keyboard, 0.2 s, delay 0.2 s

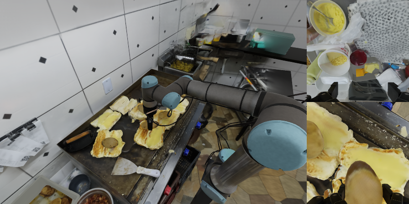R -15 665 558, 0 100 0, 0 0 -100, 68. L -497 473 -356, -43 86 27, -51 1 -86, 87. Camera 904, 0 65 76, 100 -1 0

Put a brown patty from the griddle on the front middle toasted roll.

R> f5 s1
